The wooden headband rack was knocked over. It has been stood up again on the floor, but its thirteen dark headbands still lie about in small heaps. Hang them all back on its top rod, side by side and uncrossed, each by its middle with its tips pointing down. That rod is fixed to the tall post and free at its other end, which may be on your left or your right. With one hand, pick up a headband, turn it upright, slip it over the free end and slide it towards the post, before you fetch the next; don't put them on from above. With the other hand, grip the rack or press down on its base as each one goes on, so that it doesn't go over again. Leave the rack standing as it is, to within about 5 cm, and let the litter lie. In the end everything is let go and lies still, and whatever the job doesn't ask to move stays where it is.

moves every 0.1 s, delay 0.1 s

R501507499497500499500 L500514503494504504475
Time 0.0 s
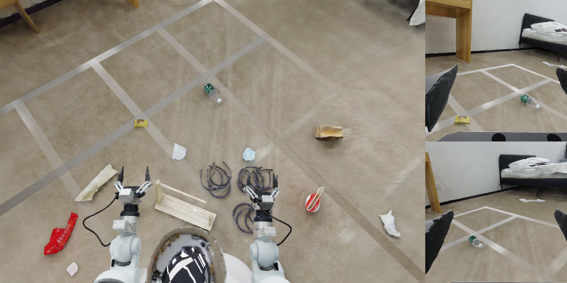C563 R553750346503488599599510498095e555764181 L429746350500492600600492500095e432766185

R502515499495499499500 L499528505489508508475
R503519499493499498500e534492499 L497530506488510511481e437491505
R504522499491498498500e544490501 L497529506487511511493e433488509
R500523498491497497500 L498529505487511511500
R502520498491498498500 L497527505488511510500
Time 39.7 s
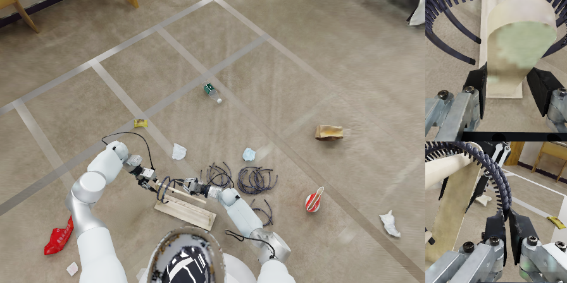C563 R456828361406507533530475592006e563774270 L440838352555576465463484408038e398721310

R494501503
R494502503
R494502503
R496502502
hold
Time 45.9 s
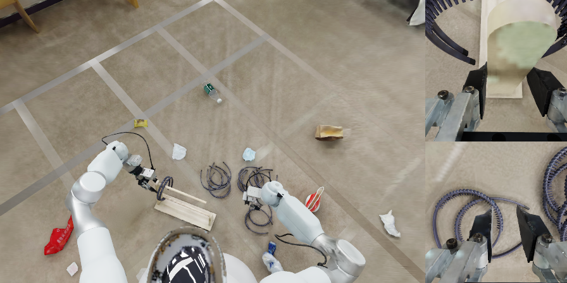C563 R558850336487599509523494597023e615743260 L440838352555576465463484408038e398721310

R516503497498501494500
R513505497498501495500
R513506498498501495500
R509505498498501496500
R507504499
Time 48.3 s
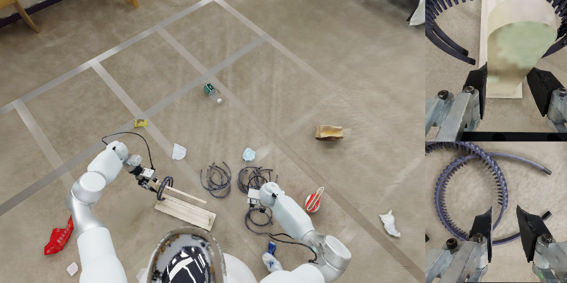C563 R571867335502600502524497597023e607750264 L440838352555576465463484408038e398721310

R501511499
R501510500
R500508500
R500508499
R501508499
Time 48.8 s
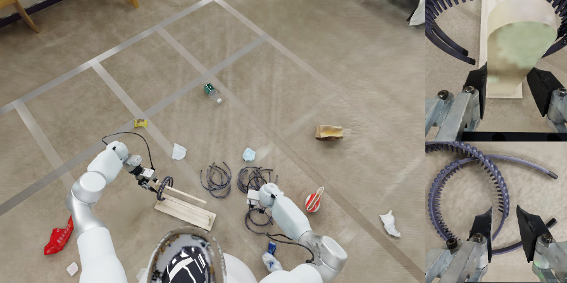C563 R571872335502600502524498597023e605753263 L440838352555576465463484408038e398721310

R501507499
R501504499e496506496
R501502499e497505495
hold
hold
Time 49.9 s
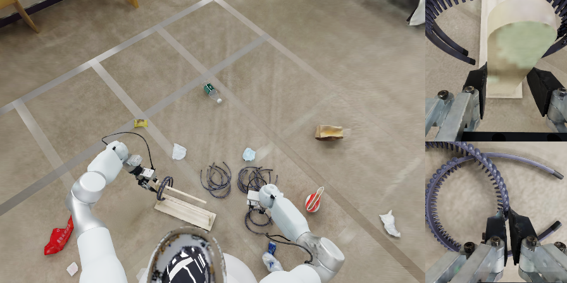C563 R571874335502600502524498597005e604755262 L440838352555576465463484408038e398721310

hold
hold
R500488500
R500475500
R495464503503500509497
R488459504505500517497
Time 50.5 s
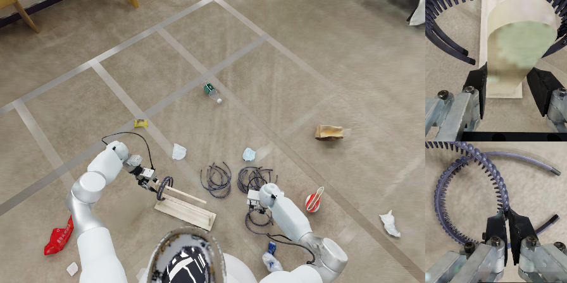C563 R570868334499600502524498597005e606753261 L440838352555576465463484408038e398721310

R486458501506500519497
R479458501506499519497
R486475500504499511497e509495482
R498491501e501501492
R498499499
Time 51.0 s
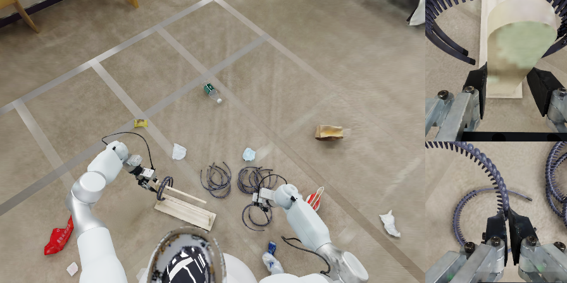C563 R564851335474596510525496597005e615746251 L440838352555576465463484408038e398721310

R497499500
R498499500
hold
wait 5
R488488501502501507497
R476476501504501515497
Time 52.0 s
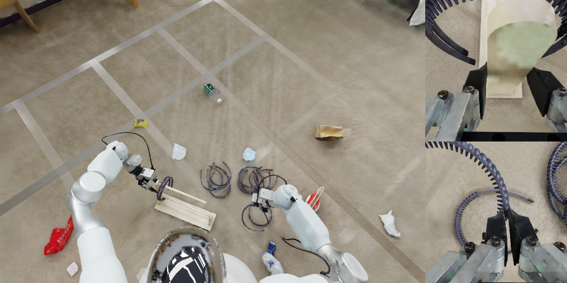C563 R562850335471595511525496597005e615747249 L440838352555576465463484408038e398721310

R472474501506501518497
R471478501506501518497
R469480499505501518497
R470479500505501518497
R471478499505501519497
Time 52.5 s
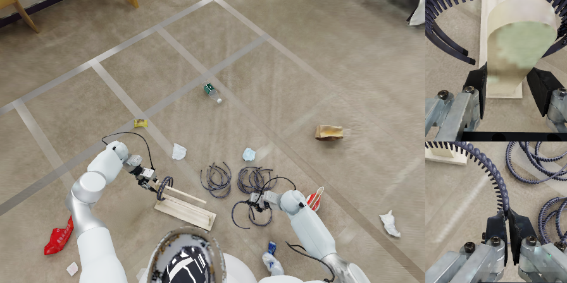C563 R547838336443579521527494596005e616747241 L440838352555576465463484408038e398721310

R471478499505501519497
R474479499504501519497
R474478499505501519497
R476480499505501518497
R476480498504501519497
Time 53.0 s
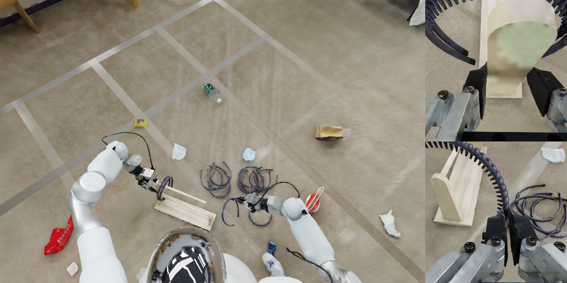C563 R531825336420552529530493595005e613751236 L440838352555576465463484408038e398721310

R478481499504501519497
R479483500504501519497
R479486501504501519497
R479490502504501518497
R479495504504501516497
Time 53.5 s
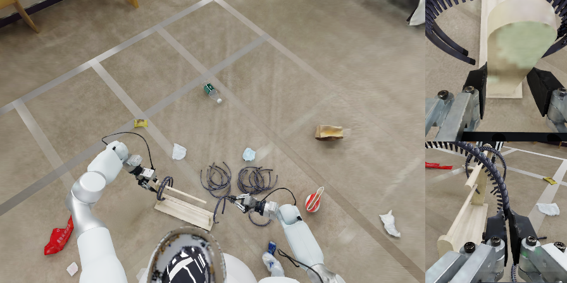C563 R518815336407518533532495595005e605760234 L440838352555576465463484408038e398721310

R478498507503501515497e464528508
R478507507501500508497e467523507
R480514508
R486518506
R489523503
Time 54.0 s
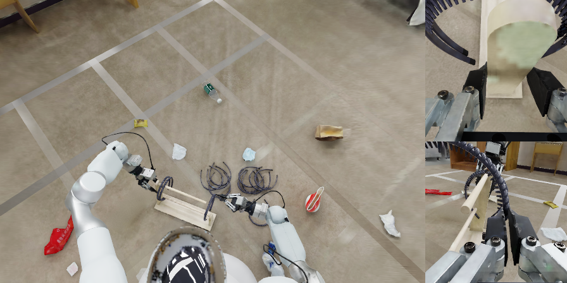C563 R507816339406501533533496594005e591770238 L440838352555576465463484408038e398721310

R490527504500501499497
R490527506502501499497e474512511
R484518511509500496497e474512511
R479511517514500493497
R473501520511500494497
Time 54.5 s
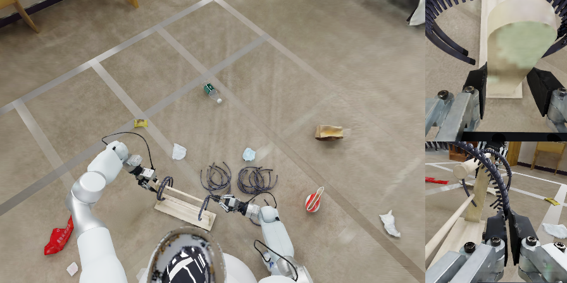C563 R500828341406504533532485594005e581775243 L440838352555576465463484408038e398721310

R468499517505500497497
R470498511503500498497
R470498511
R468499512
R464498513
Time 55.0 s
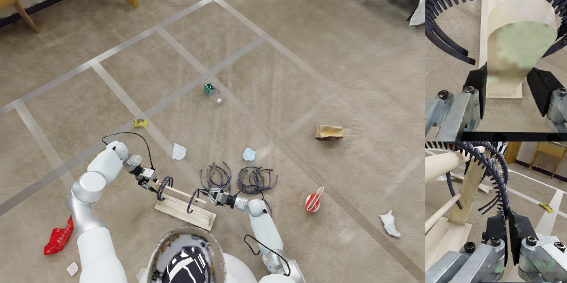C563 R486828349406506534531475592005e573778249 L440838352555576465463484408038e398721310

R477500508
R478501508
R473503511
R466500512
R477500509
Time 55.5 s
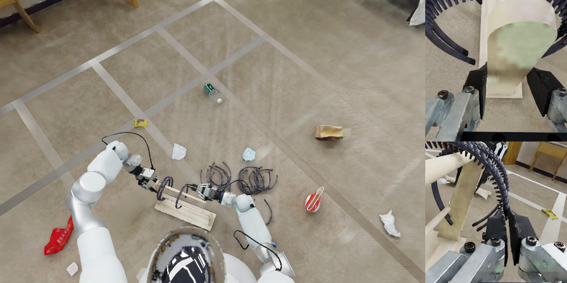C563 R471827355406506534531475592005e565779255 L440838352555576465463484408038e398721310

R483502507e496497514
R484504507e498496515
R484503505
R487502504
R489502504
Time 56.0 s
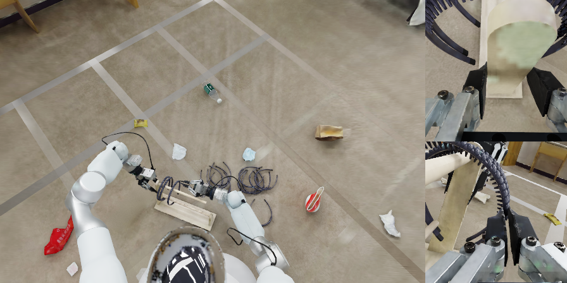C563 R462827359406506534531475592005e561778261 L440838352555576465463484408038e398721310

R492502504501500500497
R493502503e502496510
R493502502e504496510
R494503501
R495502503
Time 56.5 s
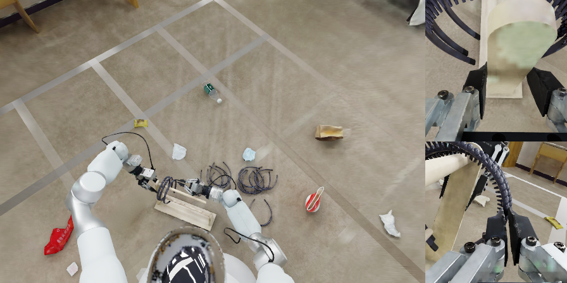C563 R458828360406505534531474591005e559777265 L440838352555576465463484408038e398721310

R496501502
R498501501
Re505498504
Re505498504
hold
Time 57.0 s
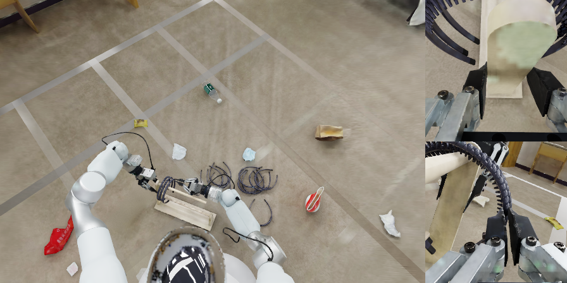C563 R456828361406505534531474591005e559776267 L440838352555576465463484408038e398721310

R502501501
R502501501
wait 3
R501500501500500500520
R500500500500500500520
R500500500500500500516
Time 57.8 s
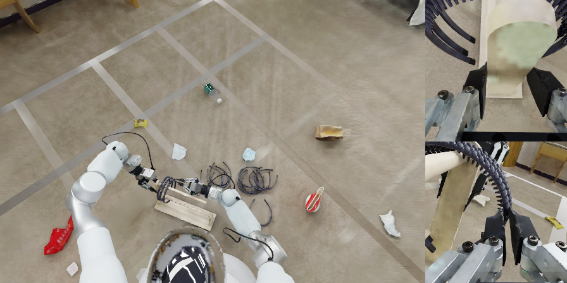C563 R456828361406505534531474591012e559776267 L440838352555576465463484408038e398721310

R500500500500500500506
hold
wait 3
R510500497501500498500
R521500495502500496500
R529502497505500490500
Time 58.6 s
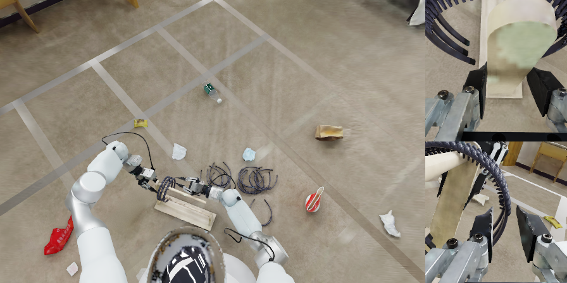C563 R459828360406507534531473591023e562776266 L440838352555576465463484408038e398721310

R528502500509501486500
R525500501511500484500
R522503498510498484500e532490495
R521503499510498485500e528489499
R521506500510497484500
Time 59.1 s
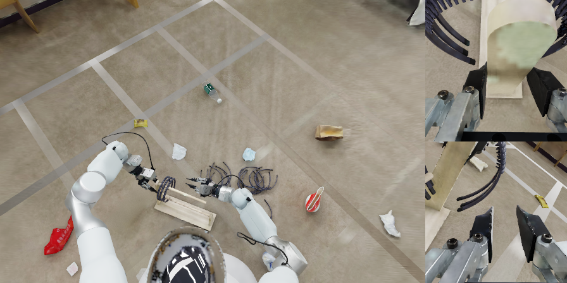C563 R474832360411527537521453586023e577773261 L440838352555576465463484408038e398721310

R520506500509496484500
R520506501509496484500
R521506501509496483500
R521507500508496483500
R520507500508495484500
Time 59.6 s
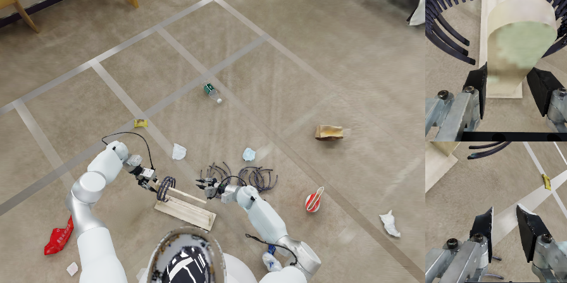C563 R486838361421549537499438578023e588768261 L440838352555576465463484408038e398721310

R520507499508494484500
R522508499507493483500
R523508500507493483500
R523507500506493484500
R523508498505492484500
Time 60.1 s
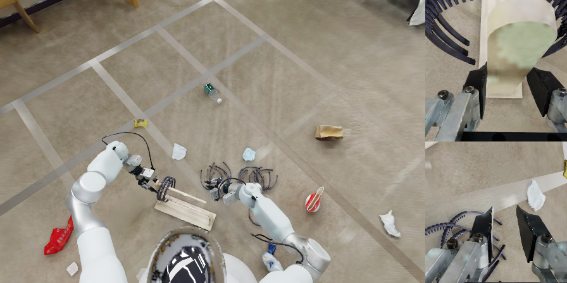C563 R499843360435567536470434569023e595762263 L440838352555576465463484408038e398721310

R524508499505491483500
R525508499505491484500
R525507499505491484500
R526508498504491483500
R525506498503490484500
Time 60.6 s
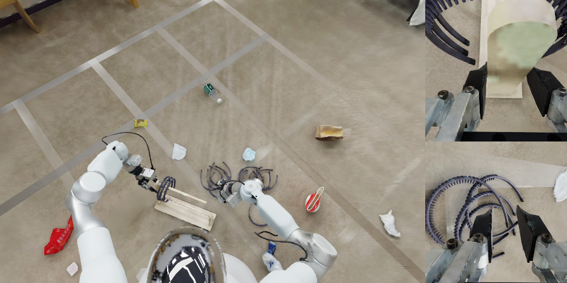C563 R513848359453582533441443557023e599757267 L440838352555576465463484408038e398721310

R525506498502490484500
R527507498502490484500e501495507
R524506498502490485500e500496506
R514504499501494491500
R511503500500494493500
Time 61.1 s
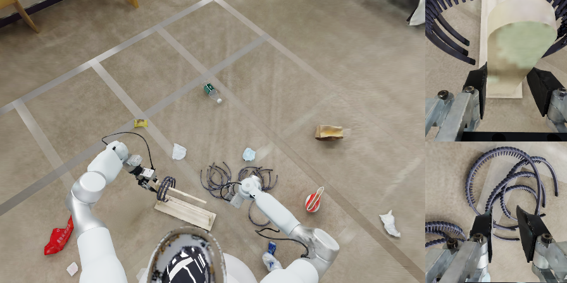C563 R526852358471591529419461544023e601754270 L440838352555576465463484408038e398721310

R514505499500493491500
R515505500500494491500
R509504499500496494500
R505504500500496495500
R504506500499496494500
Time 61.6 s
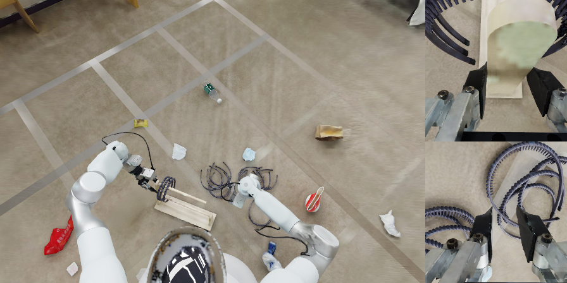C563 R532854357481595526411472536023e600752273 L440838352555576465463484408038e398721310

R504506500499496494500
R504505501500496495500
R505506500500496495500
R503505500500496495500
R501503500500498497500
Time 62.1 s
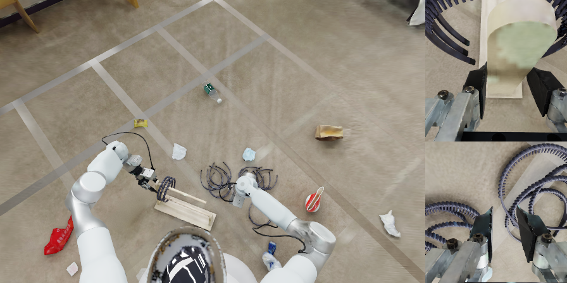C563 R535856357488596524407481530023e599752276 L440838352555576465463484408038e398721310

R499500501
hold
hold
hold
hold
hold
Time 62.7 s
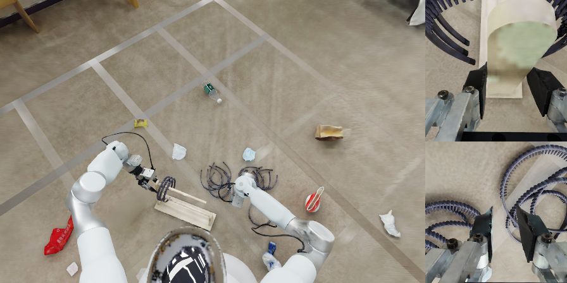C563 R535857357489597524406483529023e597752277 L440838352555576465463484408038e398721310

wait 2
R500513505
R500525511498500500500
R501520506
R503518506
R500520505
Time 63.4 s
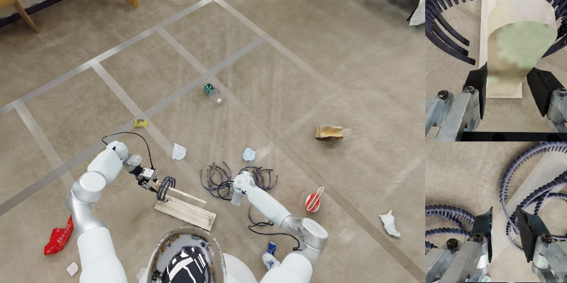C563 R534863360489597522406483529023e593754279 L440838352555576465463484408038e398721310

R499521503
R501513501
R501511501
R499511501
R499511500
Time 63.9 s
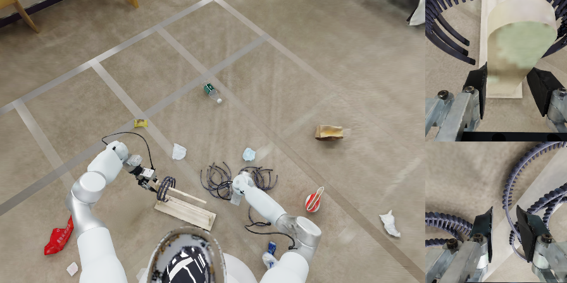C563 R534871362489597522406483529023e589756281 L440838352555576465463484408038e398721310

R500509501
R500508501
R499508500
R500508501
R500507501
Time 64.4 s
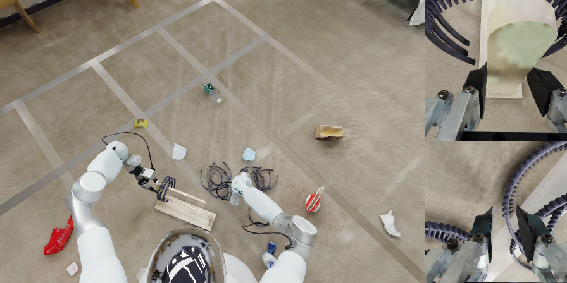C563 R534875363489597522406483529023e586757282 L440838352555576465463484408038e398721310

R500504500
hold
hold
hold
R500500499500500500478
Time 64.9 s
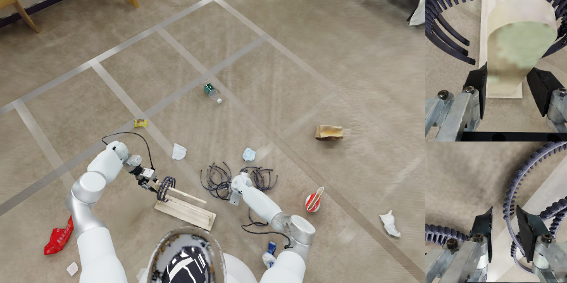C563 R534876363489597522406483529023e585758283 L440838352555576465463484408038e398721310

R500500499500500500478
R500500499500500500485
hold
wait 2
R500487500
R501475500
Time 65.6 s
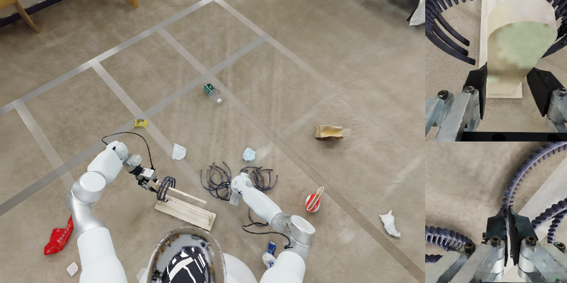C563 R534876363490597522406484529005e586758282 L440838352555576465463484408038e398721310

R497471501501507506497
R494473501502513512497
R496477496501514514497
R496478493500514514497
R494477493499514514497
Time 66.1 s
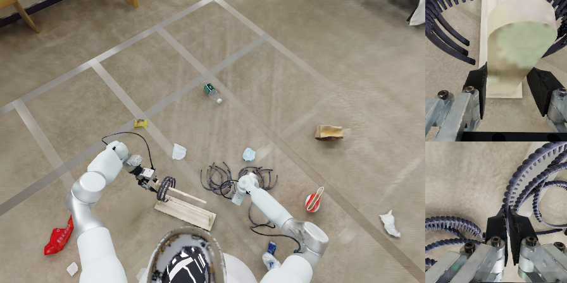C563 R533864361480594526416470545005e595756275 L440838352555576465463484408038e398721310

R493477493499514515497
R494477492499514515497
R495477491498514514497
R493477490497513514497
R492476490497513515497
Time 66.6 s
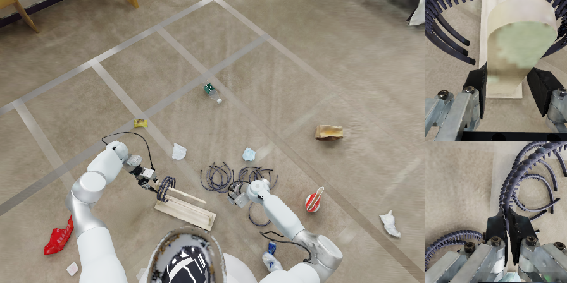C563 R530853357463588531441452565005e603755264 L440838352555576465463484408038e398721310

R494476489497513515497
R494477488496512515497
R496486494498507509497
R499495499
R499498501
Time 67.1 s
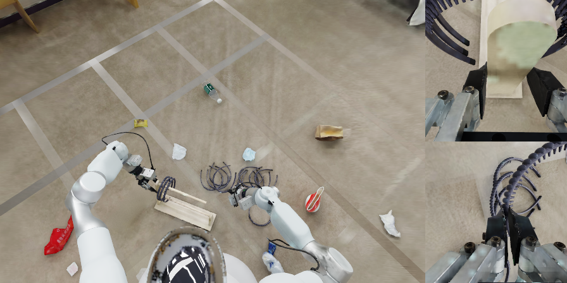C563 R527844352451580535465446576005e608754254 L440838352555576465463484408038e398721310

hold
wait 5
R494491493497505506497
R489482485495510512497
R488481481494510513497
R489484480494510514497
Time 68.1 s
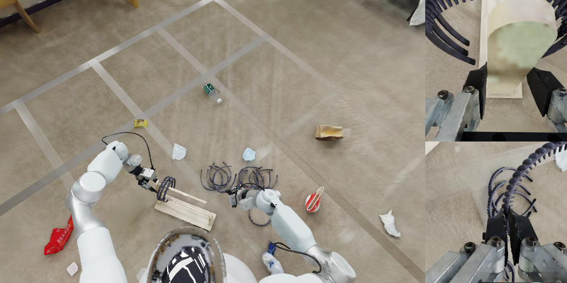C563 R524839349446576536479446581005e609754250 L440838352555576465463484408038e398721310

R490485481494510514497
R491487479492510514497
R490486480492510514497
R491486481492509514497
R491486480492508514497
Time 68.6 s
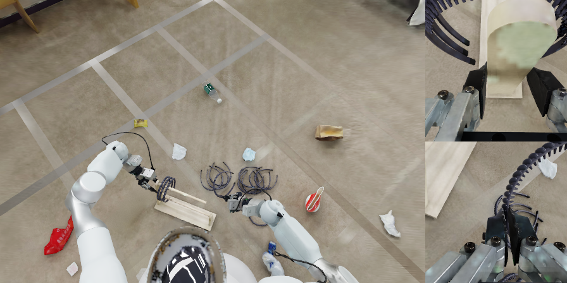C563 R518831339434564539508455589005e612752239 L440838352555576465463484408038e398721310

R491485481492508514497
R491485480491508514497
R491484481490507515497
R492484481490506515497
R493484482490506514497
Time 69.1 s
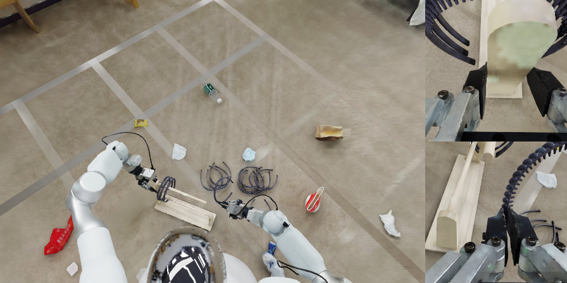C563 R513823330424550540532475592005e613751229 L440838352555576465463484408038e398721310

R493485481490506514497
R492484481490506515497e498499481
R493486482489505514497
R493485483489504515497
R493485484489503515497
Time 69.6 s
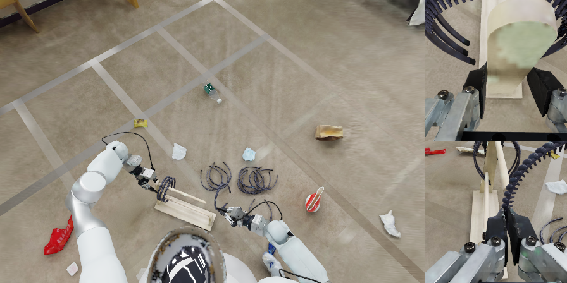C563 R509814322416536541545503589005e613749221 L440838352555576465463484408038e398721310

R494488484489503515497
R496490486489503515497
R497493486488503514497
R497494488488502514497
R496495489488501515497
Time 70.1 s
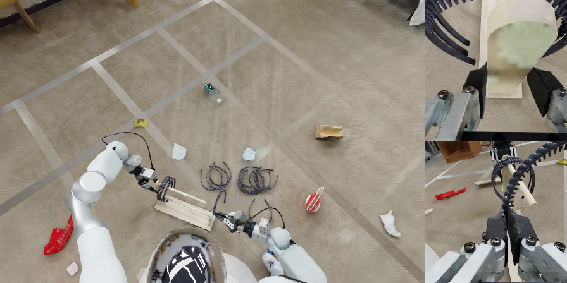C563 R506807314410519540544533584005e612750216 L440838352555576465463484408038e398721310

R496498492488500515497
R496501493488500515497
R488504499494500511497
R480507502500499507497
R479511503501499504497
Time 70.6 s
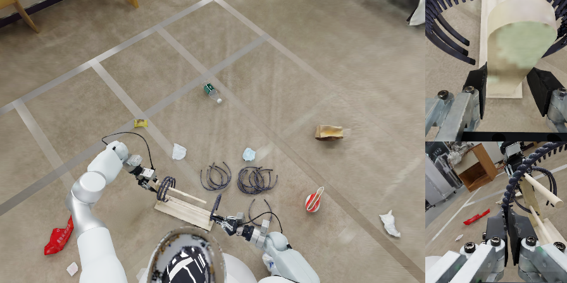C563 R502805312407502538533555577005e606756216 L440838352555576465463484408038e398721310

R482517503
R486522501
R489524501
R490527503501500499497
R489526505504500498497
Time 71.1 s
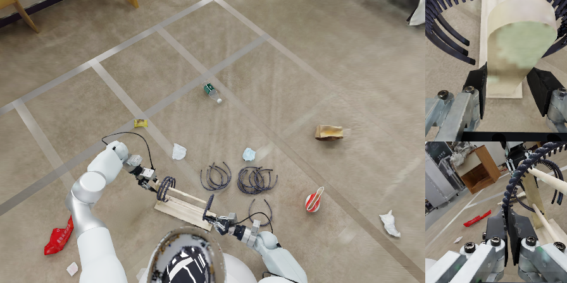C563 R495814313407500537531555578005e598764219 L440838352555576465463484408038e398721310

R485524507508500495497
R482524509510500492497e481513507
R474516512508501492497e482512505
R469509514506502492497
R475502509504501495497
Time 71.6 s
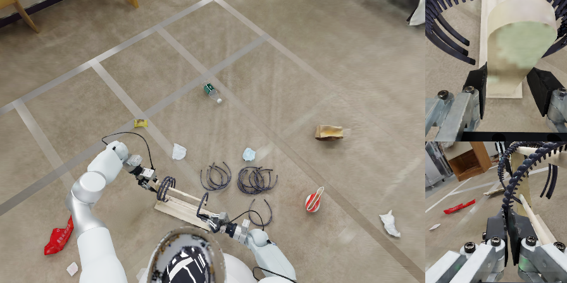C563 R487825317408506538537541583005e590770223 L440838352555576465463484408038e398721310

R472498508
R468500510
R463499512501499500497
R464500512
R464501512
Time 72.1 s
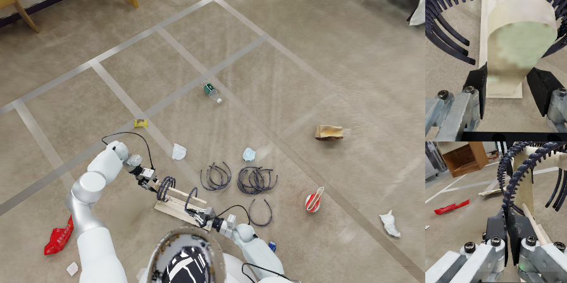C563 R471826324409509539540536584004e581775228 L440838352555576465463484408038e398721310

R466501510
R478501507
R483501506
R483503506
R481501504
